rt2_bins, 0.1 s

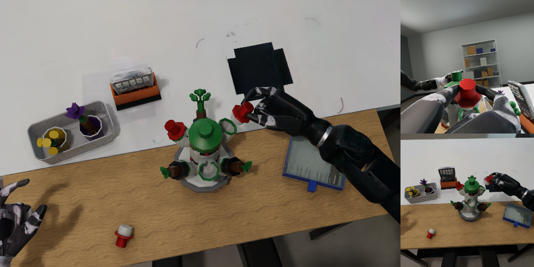R 500 -72 232, -8 94 33, 98 13 -14, 21, tips 1 95 167, 0 138 178, -12 94 122, -29 102 125, -46 105 121. L 390 326 232, 41 -89 20, 87 45 19, 44, tips -3 100 159, -3 167 162, 11 110 106, 31 106 108, 49 108 108. Camera 181 63 1005, 34 -5 -94, -15 -99 0

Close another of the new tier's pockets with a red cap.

0 128 128 127 128 128 128 255 128 128 128 128 128 128 128 128 128 128 128 128 128 128 128 128 130 127 130 127 130 113 128 128 128 128 128 128 128 128 128 128 128 128 128 128 128
